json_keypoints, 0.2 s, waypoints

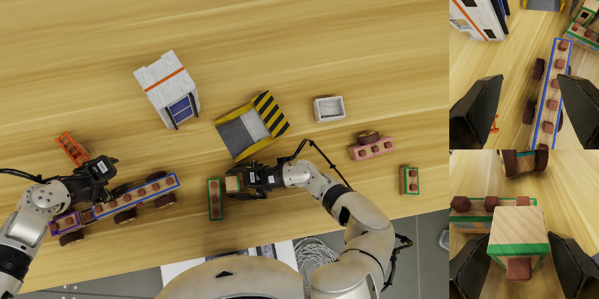R 214 -43 34, 8 87 -49, 100 -9 1, 49. L 261 171 162, 28 -57 -77, -91 -43 -1, 51. Camera 126 -11 894, 19 -4 -98, -18 -98 0
{"right": {"points": [203.9, -146.6, 92.9, 179.0, -39.6, 33.5, 248.0, -45.7, 34.0]}, "left": {"points": [227.6, 239.6, 254.0, 228.7, 155.6, 161.3, 292.8, 185.8, 161.9]}}

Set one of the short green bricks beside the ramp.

{"right": {"points": [203.2, -148.5, 88.5, 177.0, -42.1, 28.6, 246.2, -47.7, 28.6]}, "left": {"points": [227.8, 239.6, 254.2, 228.6, 155.5, 161.4, 293.2, 185.7, 162.0]}}
